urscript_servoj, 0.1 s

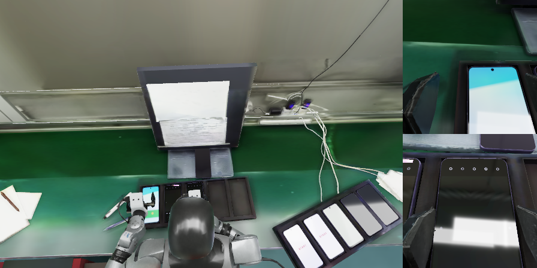R joints -23 -5 53 -17 51 33 -75, 257 19 29, 80 6 -60, 9 -100 2, 76. L joints 25 49 9 -40 -54 22 26, 256 242 76, 91 7 -42, 7 -100 0, 79. Camera -113 -19 1086, 56 1 -83, -1 -100 -2
servoj([-0.3980, -0.0907, 0.9198, -0.2998, 0.8833, 0.5843, -1.3060]) # right
rq_move(14) # right
servoj([0.4301, 0.8615, 0.1562, -0.6928, -0.9418, 0.3893, 0.4573]) # left
rq_move(1) # left

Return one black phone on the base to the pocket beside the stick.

servoj([-0.4001, -0.0899, 0.9172, -0.2980, 0.8881, 0.5860, -1.3061]) # right
rq_move(0) # right
rq_move(0) # left
